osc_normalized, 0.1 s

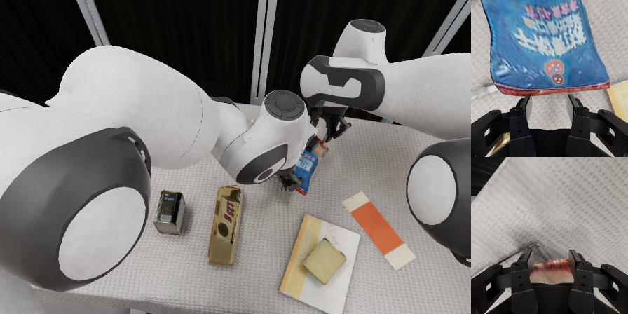R 668 -140 83, -8 8 -99, -73 -69 0, 45. L 503 -30 79, 11 -6 -99, -62 -79 -2, 45. Camera 85 25 831, 53 7 -85, 13 -99 0

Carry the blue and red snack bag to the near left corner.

[-0.005, 0.000, 0.003, 0.002, -0.001, -0.005, -0.06, -0.001, 0.003, 0.001, 0.001, -0.001, -0.004, -0.05]
